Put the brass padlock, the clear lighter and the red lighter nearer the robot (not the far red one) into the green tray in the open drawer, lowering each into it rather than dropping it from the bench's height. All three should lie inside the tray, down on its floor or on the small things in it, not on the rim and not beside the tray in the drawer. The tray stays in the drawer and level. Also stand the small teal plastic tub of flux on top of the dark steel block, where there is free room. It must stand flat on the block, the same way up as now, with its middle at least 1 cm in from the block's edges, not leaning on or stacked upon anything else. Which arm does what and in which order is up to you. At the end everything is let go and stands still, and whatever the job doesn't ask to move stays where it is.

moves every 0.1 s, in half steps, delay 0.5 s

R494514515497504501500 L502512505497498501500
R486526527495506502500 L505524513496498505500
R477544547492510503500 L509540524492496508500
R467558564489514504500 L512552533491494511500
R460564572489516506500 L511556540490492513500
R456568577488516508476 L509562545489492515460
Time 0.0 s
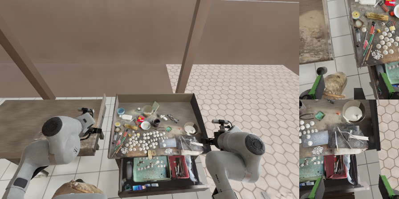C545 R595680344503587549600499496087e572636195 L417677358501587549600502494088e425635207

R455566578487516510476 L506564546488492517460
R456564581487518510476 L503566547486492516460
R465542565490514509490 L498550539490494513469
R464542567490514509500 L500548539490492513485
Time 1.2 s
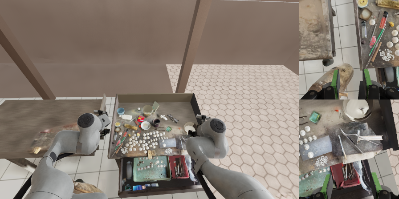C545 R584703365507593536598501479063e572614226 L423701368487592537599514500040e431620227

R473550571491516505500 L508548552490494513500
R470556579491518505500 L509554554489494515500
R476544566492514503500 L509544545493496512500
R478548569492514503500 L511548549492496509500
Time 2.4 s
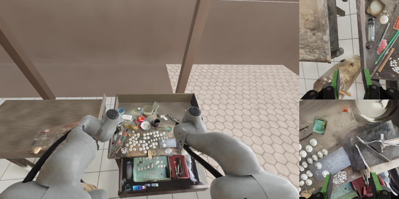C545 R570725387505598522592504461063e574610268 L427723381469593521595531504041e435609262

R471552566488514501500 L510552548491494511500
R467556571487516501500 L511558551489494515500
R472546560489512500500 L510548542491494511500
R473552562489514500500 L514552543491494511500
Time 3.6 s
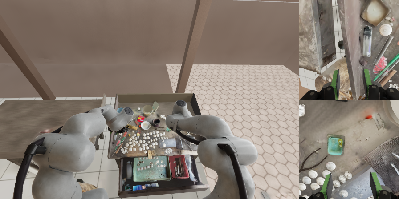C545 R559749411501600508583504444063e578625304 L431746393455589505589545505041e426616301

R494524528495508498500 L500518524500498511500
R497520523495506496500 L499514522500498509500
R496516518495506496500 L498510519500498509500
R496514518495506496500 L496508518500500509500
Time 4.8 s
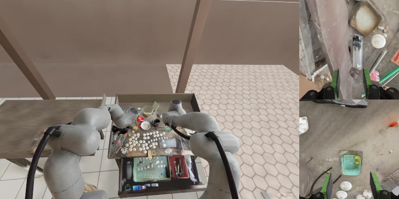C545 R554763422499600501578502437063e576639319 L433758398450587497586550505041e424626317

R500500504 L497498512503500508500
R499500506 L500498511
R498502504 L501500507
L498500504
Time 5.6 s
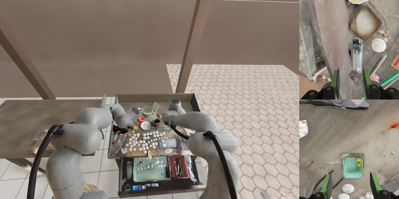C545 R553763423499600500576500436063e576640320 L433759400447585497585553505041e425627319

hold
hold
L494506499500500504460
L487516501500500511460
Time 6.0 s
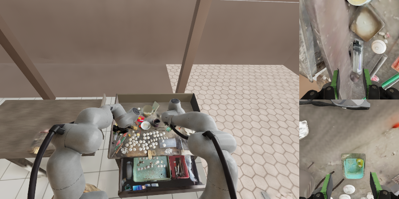C545 R553764423500600500576500435063e575641321 L433759400447585497584553505041e425628320

L481524498497500516460
L480532500497500521476
L481534503497500521492
L481536503497500521500
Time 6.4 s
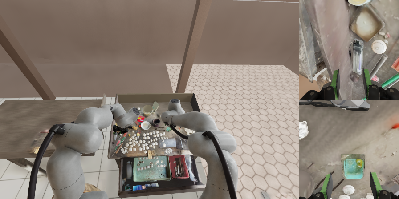C545 R553764423500600500576500435063e575641321 L433759400447584497584554505040e426628320

L482534505497500521500
L481532505497498521500
L487528505498498514500
L491526505499500508500
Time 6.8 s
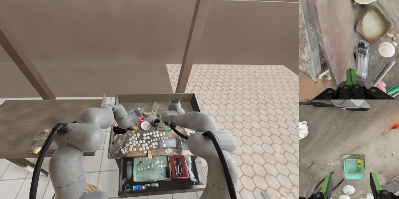C545 R553764423500600500576500435063e575641321 L430762400440580497579561505000e427630322

L494524504
L493520501
L496514500
L499508502
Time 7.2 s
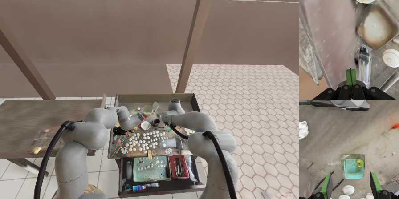C545 R553764423500600500576500435063e575641321 L427767400431573496572569504000e429635327

L502506501
L503506499
L509506500
L517506501
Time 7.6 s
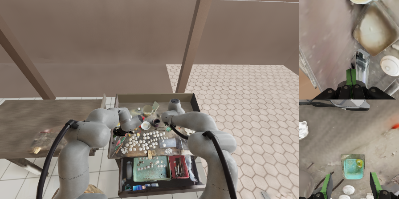C545 R553764423500600500576500435063e575641321 L425770400429571496570571504000e430638330

L522506501
L526508500
L527508499
L528508497
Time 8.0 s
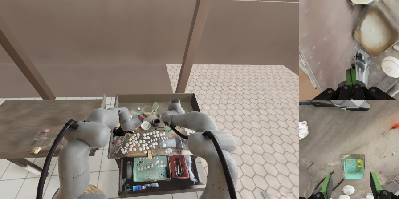C545 R553764423500600500576500435063e575641321 L425770400429570496570571504000e430638330

L521508496
L515508496
L510508493497496497500
L506508492497496497500
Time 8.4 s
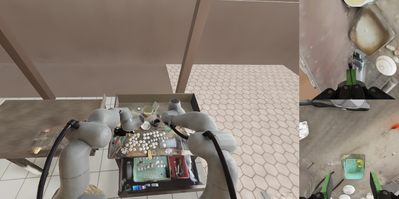C545 R554764423500600500576500435063e575641321 L428770401429570497570571504000e431638330

L508494492497496497500
L508482492497496497500
L511478494496496483500
L514474493497496468500
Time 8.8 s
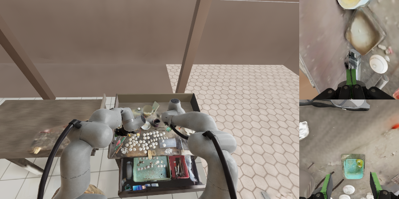C545 R553764423500600500576500435063e575641321 L430770401428570498570572504000e432639330

L517470492498498455528
L510462491498500449528
L505458485499502447528
L506456476499502447515
L509458474501502448500
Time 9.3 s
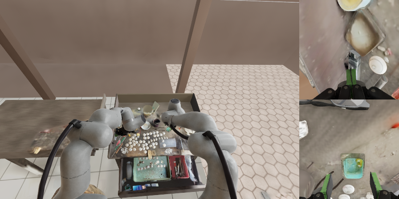C545 R553764423500600500576500435063e575641321 L431770402430571498571570505000e432639330

L512460473501504448500
L513462475503504449500
L512462477502504451500
L508466477502504466500
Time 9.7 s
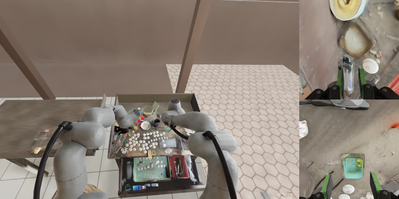C545 R553764423500600500576500435063e575641321 L433769405449586497586552506028e425634326

L503472477503502479500
L506476476502502490500
L510478478501502494500
L509476480
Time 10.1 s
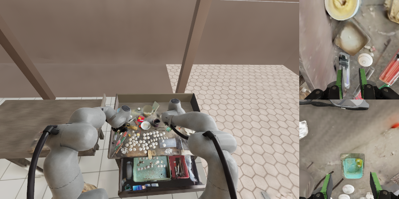C545 R554764423500600500576500435063e575641321 L435766405473596498596527506028e418629321

L504476480
L498478484
L494482489
L494488493
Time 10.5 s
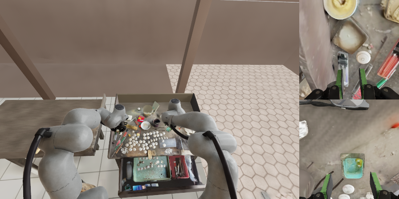C545 R553764423500600500576500435063e575641321 L435765405482598498598518506028e415627318

L498494499
L502502501
L505506504
L505506504
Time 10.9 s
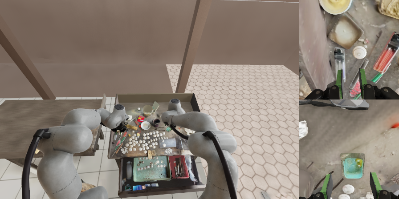C545 R553764423500600500576500435063e575641321 L436763403484599498599516505028e415626316

L504506506
L502506505
L502506505
L502506505
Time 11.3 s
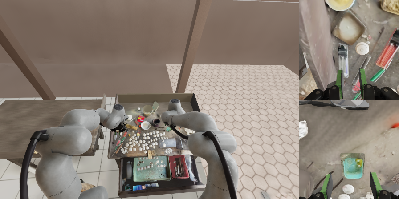C545 R553764423500600500576500435063e575641321 L435761402484599499599516505028e416624314

L502506505
L502506505
L502506505
L502506505
L502504505
L502502505
L500500504
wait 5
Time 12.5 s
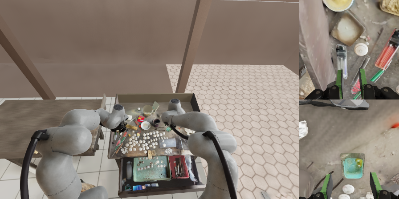C545 R553764423500600500576500435063e575641321 L436762402485599499599515505028e416624315

L487506494501500513472
L475514493500500526472
L463520490498500539472
L458524492500498546488
L456526496501498548500
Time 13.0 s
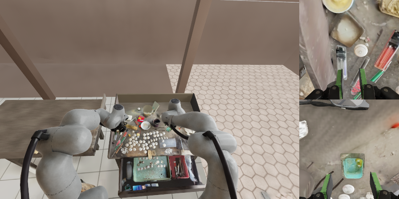C545 R553764423500600500576500435063e575641321 L436762403485599499599515505028e416625315

L454526500500498550500
L462526503500498539500
L468524508502498529500
L475522511505500518500
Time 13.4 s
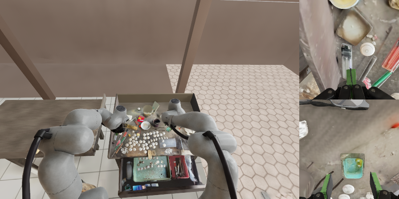C545 R553764423500600500576500435063e575641321 L433764401475597498597525504000e418625316

L477518512505500513500
L480516511505500509500
L483514510505500509500
L483514508505500509500
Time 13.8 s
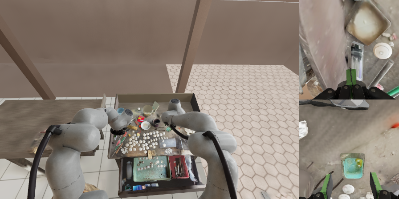C545 R553764423500600500576500435063e575641321 L429768399455589495589545504000e422629321

L485514509506500507500
L486514507506498507500
L486514507504498506500
L486514507504500506500
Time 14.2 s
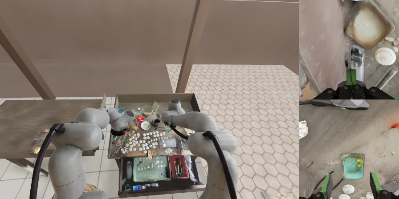C545 R553764423500600500576500435063e575641321 L427770399453588495588547504000e423631323

L486514507504500506500
L496514505504500506500
L503514503
L509514504
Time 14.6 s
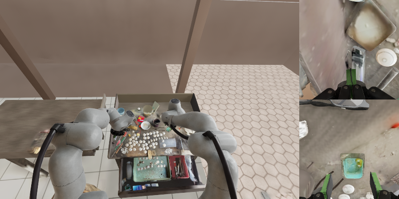C545 R553764423500600500576500435063e575641321 L427771399453588495588548504000e423631323

L515514505
L520514504
L524514504
L521514503
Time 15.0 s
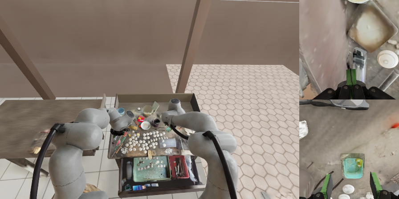C545 R553764423500600500576500435063e575641321 L427771400452587496587549504000e423631323

L516514503
L511514500
L508514501
L506514501
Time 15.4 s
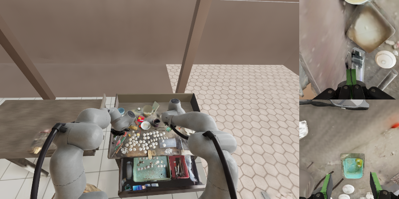C545 R553764423500600500576500435063e575641321 L428770400450587497587550505000e424631324

L506514501
L506514501
L506514501
L506502501500498504500
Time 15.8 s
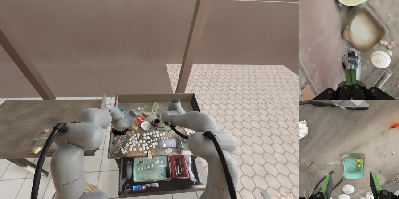C545 R553764423500600500576500435063e575641321 L429771400450587497587550504000e425632324

L506492501501498507500
L494488499500498511500
L483484499501498513500
L470484498501500513500
L462486501503500514500
L468488503503500512500
L480488502504500511500
L490490502503500508500
L495490502504500506500
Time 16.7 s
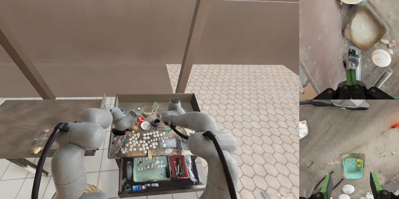C545 R553764423500600500576500435063e575641321 L429770400448585495585553504000e425632324

L494494504504500506500
L492500503504500506500
L495504502504500506500
L495510502
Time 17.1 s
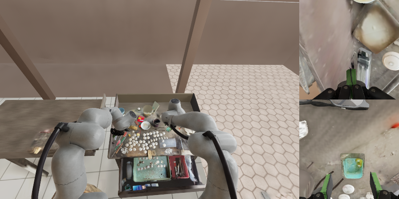C545 R553764423500600500576500435063e575641321 L425770400445583495583555504000e425632324

L497512503
L497512503
L498510504
L498510504
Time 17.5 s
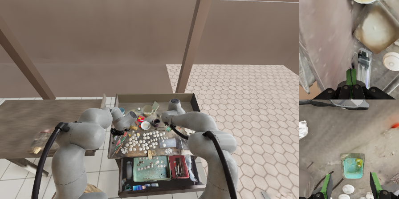C545 R553764423500600500576500435063e575641321 L425770400444583495583556504000e426632325

L498510504
L498510504
L507510503
L514508502
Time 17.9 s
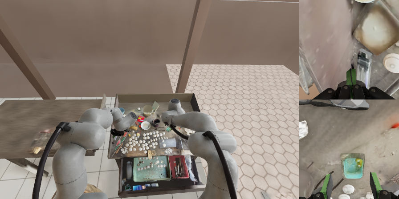C545 R553764423500600500576500435063e575641321 L424771400443582496582557505000e426633325

L521508503
L525508502
L523510501
L524510500
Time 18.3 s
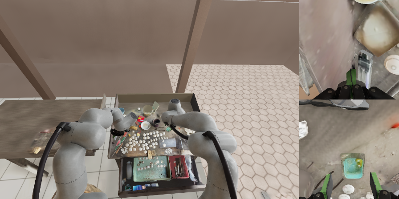C545 R553764423500600500576500435063e575641321 L424771400442582496582558505000e426633325

L527510499
L522510499
L525510498
L528510497
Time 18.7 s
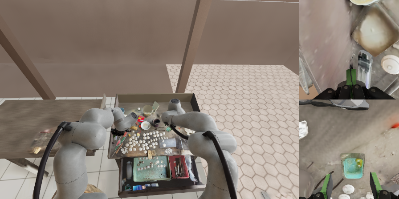C545 R553764423500600500576500435063e575641321 L425771400442581497581558505000e427633326

L526510496
L523510497
L519510495
L516510494
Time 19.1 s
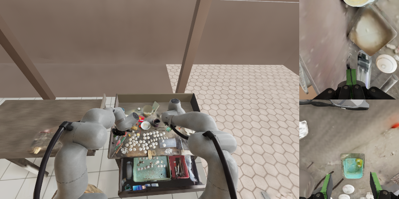C545 R553764423500600500576500435063e575641321 L427771401441581497581559505000e428634326

L516510494
L516510494
L516510494
L516510494
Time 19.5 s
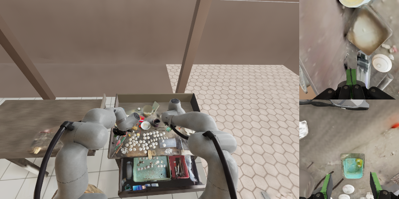C545 R553764423500600500576500435063e575641321 L429771401441581498581559505000e429634326

L516510494
L511500494
L509492495
L511480494499498488500
L515468496499498482500
L520462498499500467528
L525456498500500454528
L522452494500502445527
L521454487501502444514
L517452481503502444500
L518450479504502447500
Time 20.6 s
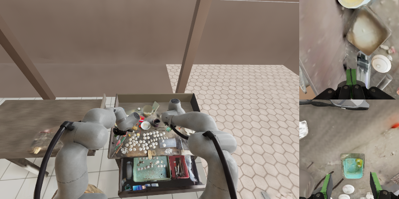C545 R553764423500600500576500435063e575641321 L430770402443582498582557505001e428633326

L514454478503502462500
L508460477503504479500
L506468476502502490500
L510470478501502494500
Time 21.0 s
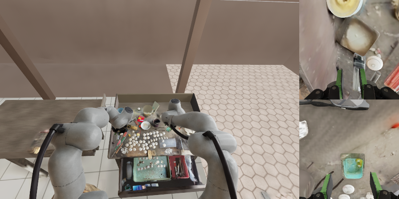C545 R553764423500600500576500435063e575641321 L433768405465594497594535506028e422630322

L510472478
L506470481
L500472485
L494474489
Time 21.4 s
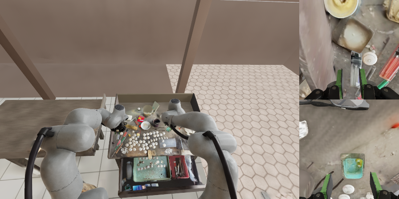C545 R553764423500600500576500435063e575641321 L434766405482598498598518506028e417627318

L493480495
L496490498
hold
L503506503
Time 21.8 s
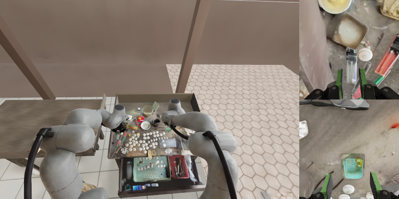C545 R553764423500600500576500435063e575641321 L436765403484599498599516505028e417626317

L505508504
L504508506
L504506506
L504506506
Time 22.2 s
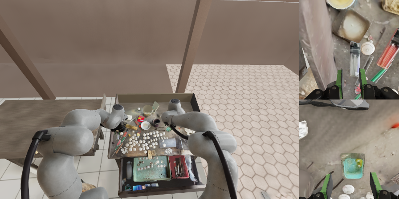C545 R553764423500600500576500435063e575641321 L435761402484599499599516505028e418624314

L504506506
L504506506
L504506506
L504506506
L502506505
L502504505
L502502505
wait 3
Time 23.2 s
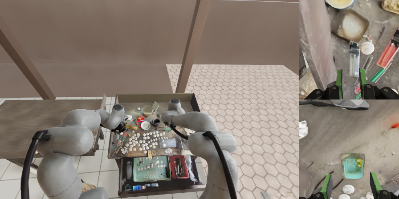C545 R553764423500600500576500435063e575641321 L435762402485599499599516505028e417624314

hold
hold
L496498498
L496498498
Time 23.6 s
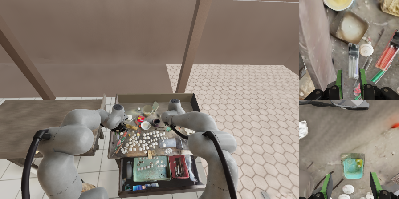C545 R553764423500600500576500435063e575641321 L435762403485599499599515505028e417624315

L496498498
R503512499 L496514498500504500500
R504524495500504500500 L499528497501506498500
R504524495 L499528497501506498500
R505528493 L498536499501506498500
R507528494 L496538500503506499500
R507520494 L495530502502506501500
R506518496 L492528503504506502500
R506516496 L491524505503506503500
R506516496 L490522507505506504500
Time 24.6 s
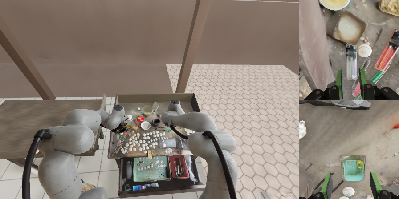C545 R553766423500600500576500435063e576642321 L436764402486599498599514504028e417625316

R506518496 L490524507505506504500
R505520498 L490524507505504502500
R505520498 L490526507
R505514498 L490520507
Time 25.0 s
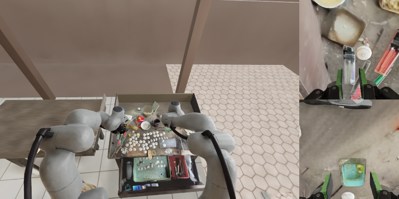C545 R554769422499600500576500435063e576643322 L436768402488599498599512504028e416627318

R505508498 L493514506
R504504500 L496510505
R504500500 L498506505
R504500500 L496504505
